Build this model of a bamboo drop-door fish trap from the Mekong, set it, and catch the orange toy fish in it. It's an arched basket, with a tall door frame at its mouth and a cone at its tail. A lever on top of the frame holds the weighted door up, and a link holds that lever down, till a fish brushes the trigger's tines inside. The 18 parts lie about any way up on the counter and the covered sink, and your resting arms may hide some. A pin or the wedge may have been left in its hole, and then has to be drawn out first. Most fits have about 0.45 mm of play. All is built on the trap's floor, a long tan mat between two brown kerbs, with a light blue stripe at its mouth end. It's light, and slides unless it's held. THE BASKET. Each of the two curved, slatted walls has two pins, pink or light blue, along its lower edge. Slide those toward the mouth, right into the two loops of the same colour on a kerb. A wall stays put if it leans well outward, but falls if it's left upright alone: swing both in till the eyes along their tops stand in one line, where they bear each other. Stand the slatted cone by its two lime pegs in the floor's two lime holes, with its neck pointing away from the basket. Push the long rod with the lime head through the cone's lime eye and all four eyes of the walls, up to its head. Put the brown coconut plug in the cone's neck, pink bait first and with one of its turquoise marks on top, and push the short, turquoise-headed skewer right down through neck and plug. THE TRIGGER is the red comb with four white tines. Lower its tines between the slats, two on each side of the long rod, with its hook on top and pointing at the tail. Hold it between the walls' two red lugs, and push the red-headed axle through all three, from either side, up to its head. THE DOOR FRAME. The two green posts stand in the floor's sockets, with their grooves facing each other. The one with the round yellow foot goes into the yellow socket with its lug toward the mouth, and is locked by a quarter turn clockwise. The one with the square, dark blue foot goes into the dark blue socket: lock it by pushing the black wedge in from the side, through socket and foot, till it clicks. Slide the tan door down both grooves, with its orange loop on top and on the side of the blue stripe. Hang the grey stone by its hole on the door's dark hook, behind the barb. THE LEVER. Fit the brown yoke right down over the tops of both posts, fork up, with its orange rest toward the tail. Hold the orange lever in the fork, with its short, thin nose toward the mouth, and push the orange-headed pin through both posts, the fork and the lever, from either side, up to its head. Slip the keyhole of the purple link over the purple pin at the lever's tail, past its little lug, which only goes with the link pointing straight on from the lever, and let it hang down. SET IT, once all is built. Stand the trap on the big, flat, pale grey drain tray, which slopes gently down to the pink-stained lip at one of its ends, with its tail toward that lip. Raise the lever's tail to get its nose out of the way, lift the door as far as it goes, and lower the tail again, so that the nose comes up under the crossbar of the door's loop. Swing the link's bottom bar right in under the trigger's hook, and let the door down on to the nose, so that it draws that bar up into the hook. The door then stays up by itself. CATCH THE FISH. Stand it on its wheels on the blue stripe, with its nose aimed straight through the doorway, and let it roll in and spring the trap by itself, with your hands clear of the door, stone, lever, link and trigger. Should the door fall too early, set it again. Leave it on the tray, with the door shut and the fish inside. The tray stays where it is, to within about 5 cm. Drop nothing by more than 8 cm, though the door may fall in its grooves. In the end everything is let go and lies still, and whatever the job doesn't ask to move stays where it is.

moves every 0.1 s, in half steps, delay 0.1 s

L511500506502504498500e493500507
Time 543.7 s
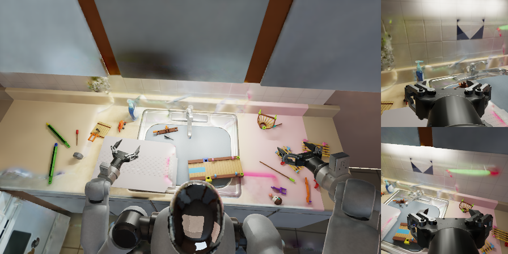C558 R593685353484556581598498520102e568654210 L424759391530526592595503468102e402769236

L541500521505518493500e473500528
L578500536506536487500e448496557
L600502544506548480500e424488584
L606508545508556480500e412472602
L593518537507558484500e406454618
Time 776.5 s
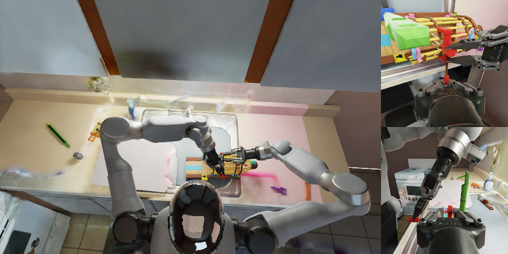C558 R537762370404529501501500600022e639690303 L543769348548576455585448502012e423686361

R501500504500500500493 L498502511
Re505510493 L498502511
Re505510493 L498502509
L498502509e499522506
L498502509e499528506
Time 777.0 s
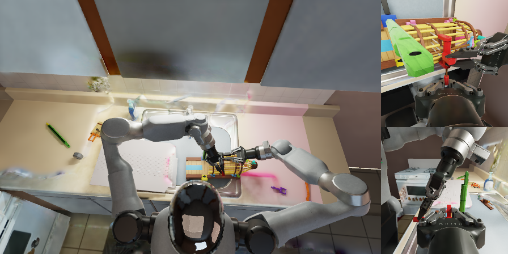C558 R537762370404529501501501600014e639691303 L543770351548576455585448502012e422690362

L500500508
L498502511
L498502509
L500502508e501522506
L500500508e501528506
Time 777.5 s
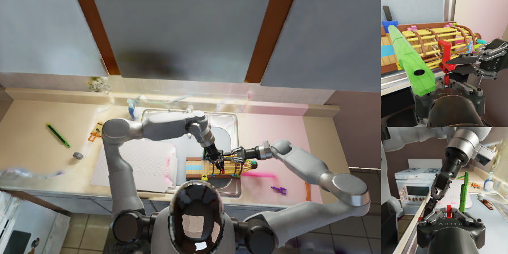C558 R537762370404529501501500600014e639691303 L543770354548576455585448502012e422693363

L500500508
L498502511
Re505508493 L498502511
Re505508493 L498502509
L498500509e503522504
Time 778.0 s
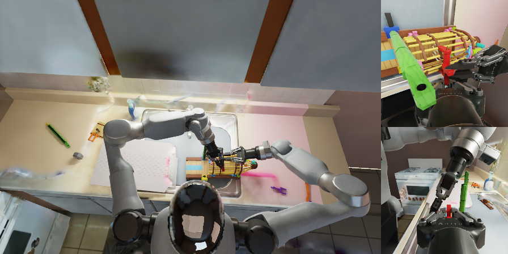C558 R537763370404530501501501600014e639692302 L543770358548576455585448503012e423697363

L498502509e503526504
L500502512
L499502516
L498502513
R499500496 L496502511
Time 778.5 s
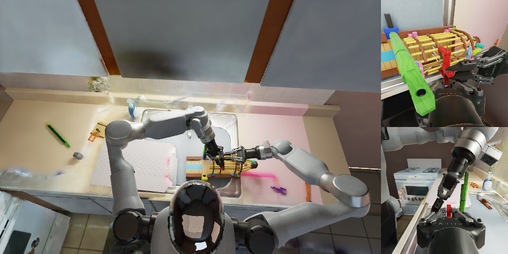C558 R537762371404530502502500600014e640693302 L543769359547575454585448502012e423700364

R499500494 L496502509
R499500494 L498502509e500512500
R499500494 L496502503e498512500
R499500494 L496502499
R497500494 L496502499
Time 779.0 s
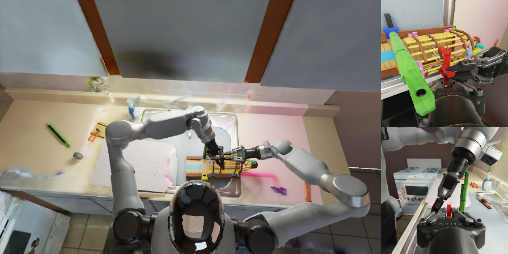C558 R537762371404530502502500600015e640693302 L543770359547575454585448502012e423701364

R497500494 L498502498
R499500494
R499500496
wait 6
R498500498500500500505 L498502500500500502514
R498500498500500500505 L498502500500500502510
R500500498 L498502500500500500508
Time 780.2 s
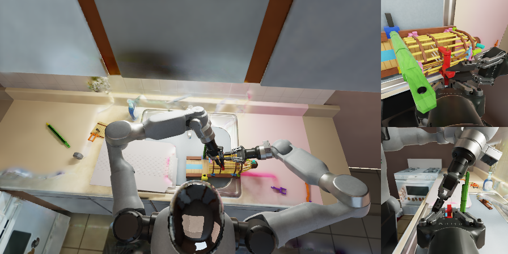C558 R537762371404530501501500600017e640693302 L543770359547576455586448502016e423701364

L502498498
hold
hold
R510496500 L493484503
R522492500 L485472509
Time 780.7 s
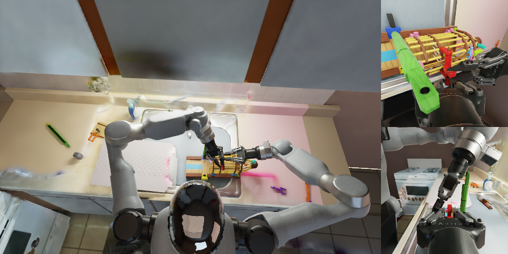C558 R537762370404529501501500600018e640693301 L542770359547576455586448502020e422701364

R535490502 L479462518504496501500
R542490504 L479460518504490501500
R545488510 L484462511507482503500
R545488512 L487470507511476504500
R529492513 L496478499513472504500
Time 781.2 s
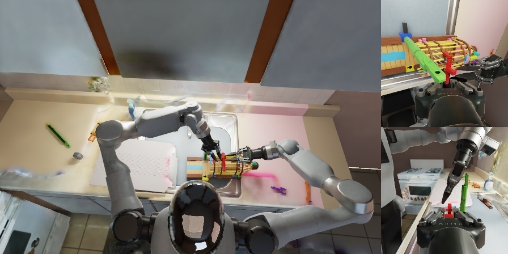C558 R545760369404529499499501600019e641694297 L538761365550578464586450510021e416695361

R515496513 L499484494513468504500
R506498509 L498488490515468505517
R506498509 L498490488515468505517e482434469
R506500509 L498490488513470506512e490426469
R504500509 L494492491514468508500
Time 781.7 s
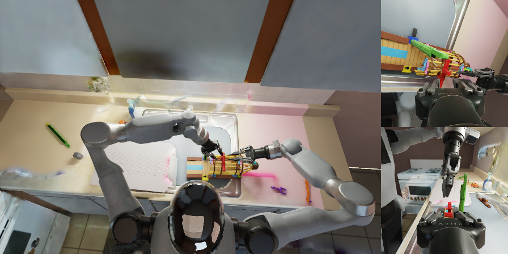C558 R547759369404529500500501600019e642694296 L538757367555583492581450531035e409685354

R503500507 L497492493514466508500
R503500504 L498490488515468505500
R501500504 L498490488515470505500e521442482
L498492488513468506500e533434481
L493494493514466508500
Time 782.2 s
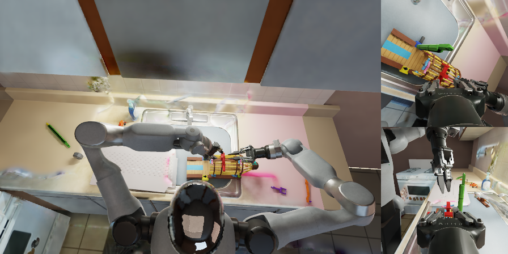C558 R548759370404529501501500600019e642694296 L538754369549585520570448549037e411672349

L489494494511468506500
L475494497506470501500e512456477
L457496500499468496500e496442456
L436502508495470495500
L427504512493472493500
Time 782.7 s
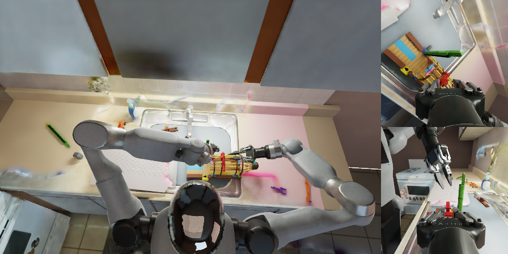C558 R548759370404529501501500600019e642694296 L531751371539583538552445566037e414661344

L442506505491480494500e455484456
L444504505490482492500
L434504508490478490500
L438506506490478492500e455486443
L440506503490480492500e465470433
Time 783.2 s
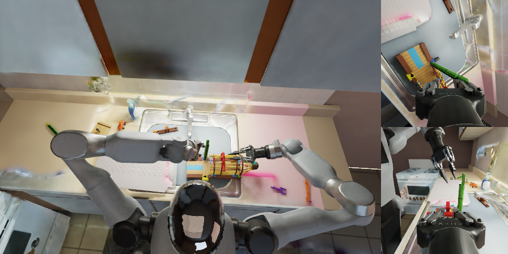C558 R548759370404529501501500600019e642694296 L515752374538584540532448579037e399661333

L431504511490476490500
L436508506488478490500
L440506505488480490500e464492442
L436504506488478490500e470482428
L437502510492478491500
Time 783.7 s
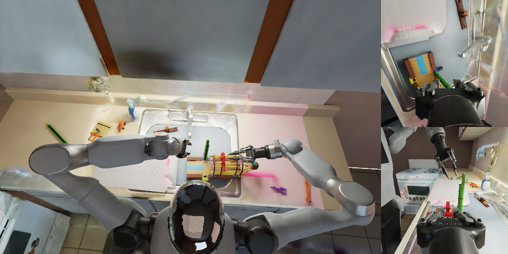C558 R548759370404529501501500600019e642694296 L499752378537584540511454588037e389659319

L440504507490478490500
L434506506488476488500e470502440
L442504507488478490500e486484439
L439500512490478492500
L435502512490476490500
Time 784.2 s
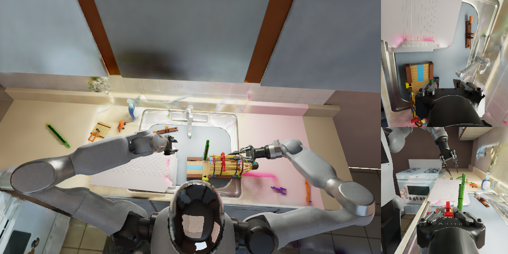C558 R548759370404529501501500600019e642694296 L483753381536584540488461592037e381660304

L441502511490478490500e488496447
L443502509490478488500e504476444
L431500513490476490500
L441502509490478490500
L443500511490478490500e507482460
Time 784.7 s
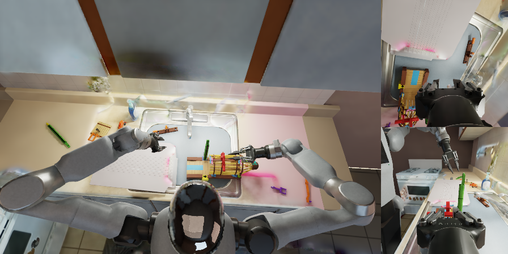C558 R548759370404529501501500600019e642694296 L466753384536584540466471590037e377662292

L437500512488476488500e520462457
L436500514490478492500
L437500514490478490500
L437500512490476488500e519474472
L441500513492478489500e530460478
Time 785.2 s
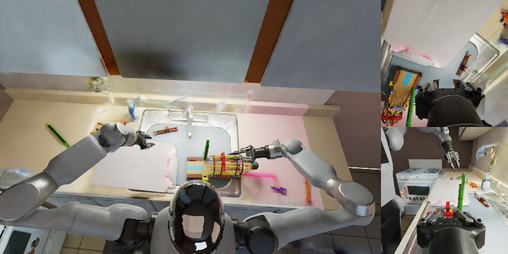C558 R548759370404529501501500600019e642694296 L451753387536585539447484583037e378659284

L436500514490478492500
L433500513488474488500
L440498515490476490500e517480493
L441498513492478489500e522474498
L434500515490476490500
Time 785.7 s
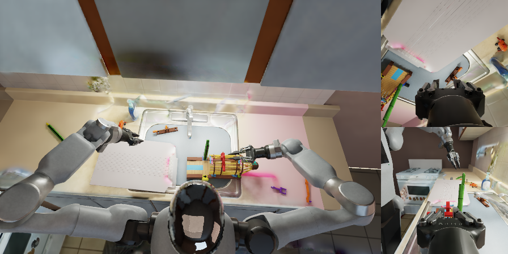C558 R548759370404529501501500600019e642694296 L435753391536585540430496571037e382654281

L439502514490478490500
L440500515490478490500
L436502514490476488500e521478514
L439500514492478489500e526472518
L436500514490478492500
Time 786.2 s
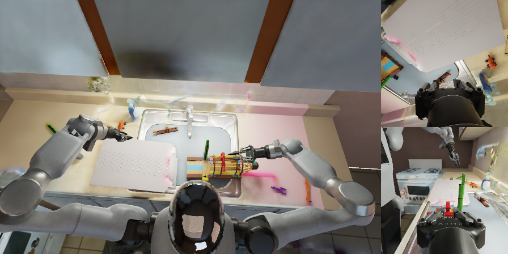C558 R548759370404529501501500600019e642694296 L419753394536585539417509555037e385651282

L434500515488474488500
L438500516490476490500e515486526
L438500516492478491500e522480530
L432502515490476490500
L437502514490478492500
